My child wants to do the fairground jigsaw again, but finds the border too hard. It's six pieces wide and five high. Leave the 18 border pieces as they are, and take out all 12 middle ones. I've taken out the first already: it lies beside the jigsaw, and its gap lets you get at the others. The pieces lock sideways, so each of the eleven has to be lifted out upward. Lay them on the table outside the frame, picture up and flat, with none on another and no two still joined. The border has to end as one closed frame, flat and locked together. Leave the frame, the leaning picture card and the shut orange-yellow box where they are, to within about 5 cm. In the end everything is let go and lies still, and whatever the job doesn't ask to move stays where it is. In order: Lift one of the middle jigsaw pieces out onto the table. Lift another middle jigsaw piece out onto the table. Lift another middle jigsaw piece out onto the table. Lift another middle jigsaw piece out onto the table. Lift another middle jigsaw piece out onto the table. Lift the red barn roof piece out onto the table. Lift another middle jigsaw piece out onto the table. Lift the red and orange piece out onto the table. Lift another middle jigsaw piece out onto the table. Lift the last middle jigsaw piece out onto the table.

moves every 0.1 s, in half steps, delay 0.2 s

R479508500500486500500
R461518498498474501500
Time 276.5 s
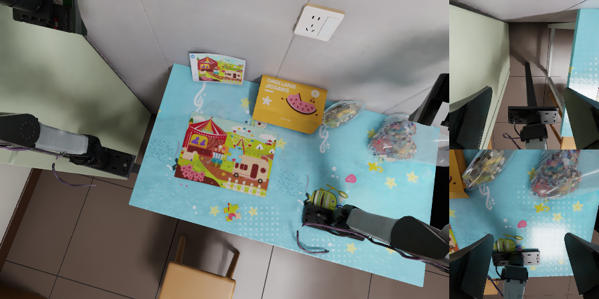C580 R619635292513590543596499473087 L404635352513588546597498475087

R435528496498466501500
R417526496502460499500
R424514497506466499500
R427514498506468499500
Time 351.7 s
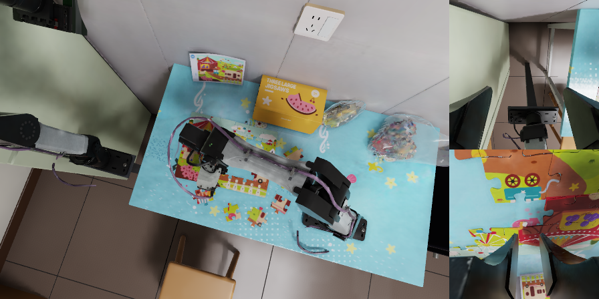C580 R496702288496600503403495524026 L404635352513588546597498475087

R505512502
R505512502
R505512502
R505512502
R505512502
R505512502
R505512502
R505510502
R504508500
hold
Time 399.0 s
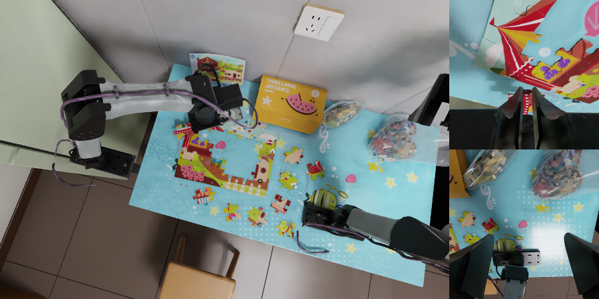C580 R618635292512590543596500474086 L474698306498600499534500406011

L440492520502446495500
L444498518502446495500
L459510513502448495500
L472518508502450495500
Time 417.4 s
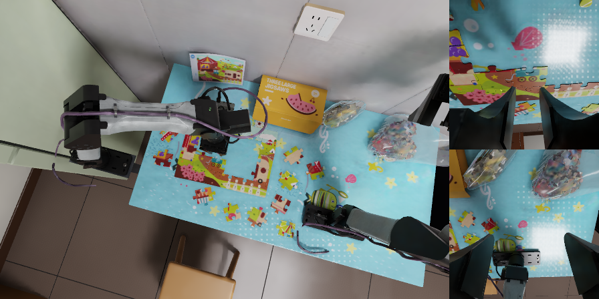C580 R618635292512590543596500474086 L497697284509600501597491477029

L516518483497496511500
L517520482497496511500
L511524483497498508500
L503524485497498508500
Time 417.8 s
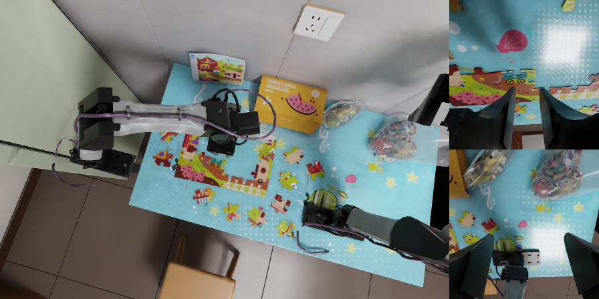C580 R618635292512590543596500474086 L500698284507600501597493478029

L501524486497498506500
L501530486498498505500
L501536486498498505500
L501538486498498505500
L500536487497498506500
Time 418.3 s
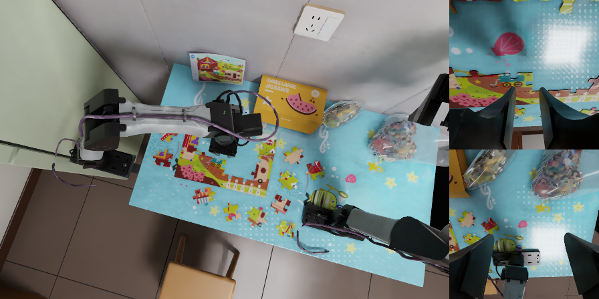C580 R618635292512590543596500474086 L500699283507600501597493478029

L500530487498498505500
L500526487498498505500
L500524487498498505500
L501524488498498505500
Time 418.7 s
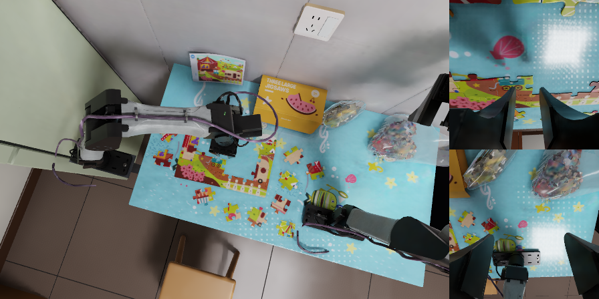C580 R618635292512590543596500474086 L500701283507600501597494478029

L500524487498498505500
L500524487498498505500
L500524487498498505500
L500522487497498506500
L500524487497498506500
L501520488498498505500
L502514490
L502510490
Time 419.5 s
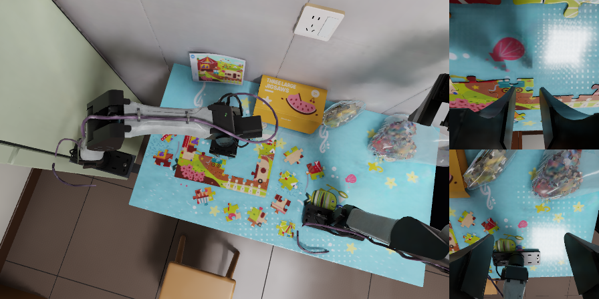C580 R618635292512590543596500474086 L500702283505600501597495478029

L502510490
L502510490
L500510491
L501510493
L501510493
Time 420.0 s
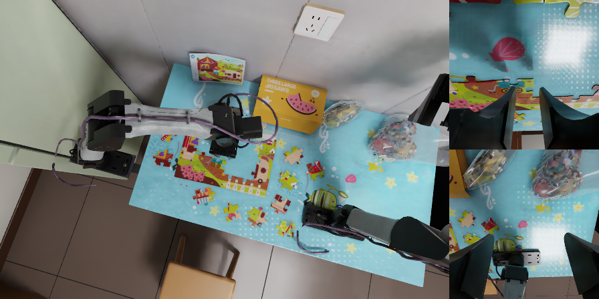C580 R618635292512590543596500474086 L500702283505600501598495478029

L502510495
L500510496
L502510495
L502508495
L502508495
L502508495
L502508495
L500508496
L503506496
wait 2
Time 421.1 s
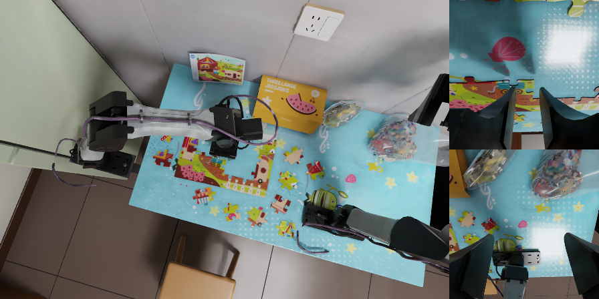C580 R618635292512590543596500474086 L500704282504600501598496479029

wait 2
L504498498
L504498498
L504496498
L504496498
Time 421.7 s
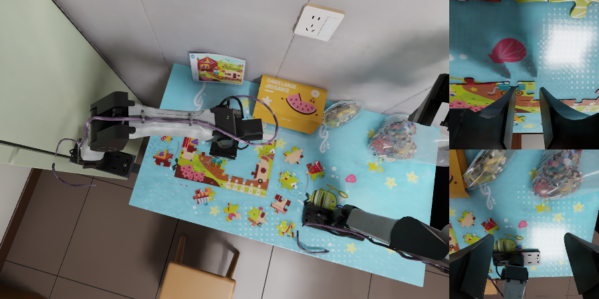C580 R618635292512590543596500474086 L500704282503600501598497479029

L504496498
L504496498
L502502499498500501500
L500508500
L499514498497500504500
L499516498
L497516499498500505500
L500510500
L500506500
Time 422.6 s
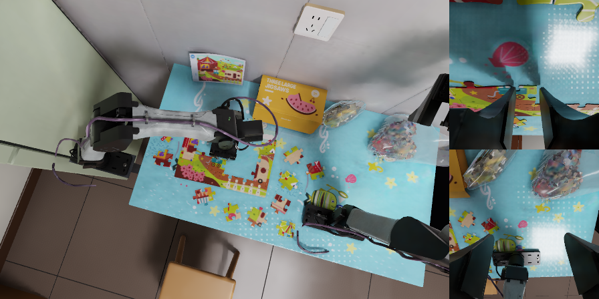C580 R618635292512590543596500474086 L499707282501600500598500479029

L502502499
hold
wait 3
L500498500500500500487
L501496502500500500487
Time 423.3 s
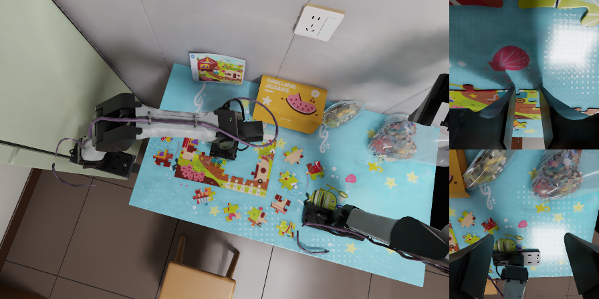C580 R618635292512590543596500474086 L499708282500600500598500479029

L501492502501500497492
L503486501500500496495
L505478502501500493495
L507470501502500490495
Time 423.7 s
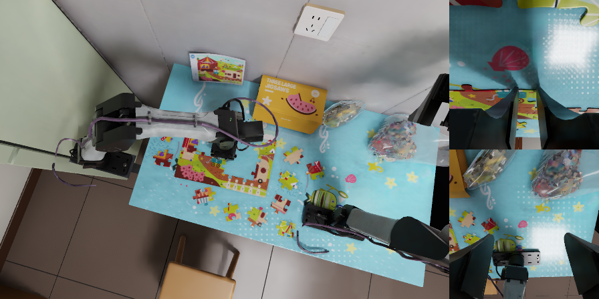C580 R618635292512590543596500474086 L499708282500600500598500479022

L508462503501500488505
L511452503501500486500
L513444502502500483500
L514436501501500481500
L515428503503500480500
L513428502503500480500
L510446502501500486500
L505462502502500490500
